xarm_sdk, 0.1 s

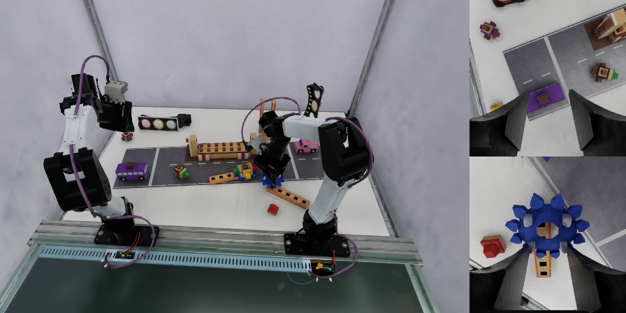R 231 -184 70, 12 17 -98, 86 -51 2, 48. L 288 349 236, 76 -19 -62, -25 -97 0, 51. Camera -459 -83 819, 72 5 -69, 6 -100 -1
right.set_servo_cartesian([231.1, -184.1, 70.4, 178.9, -12.0, 59.5])
right.set_gripper_position(466)
left.set_servo_cartesian([287.8, 348.8, 236.1, -179.6, -51.4, -14.6])
left.set_gripper_position(496)

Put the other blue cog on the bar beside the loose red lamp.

right.set_servo_cartesian([220.2, -188.5, 62.0, 181.0, -9.4, 59.1])
right.set_gripper_position(29)
left.set_servo_cartesian([288.6, 347.8, 237.4, -180.0, -51.6, -14.5])
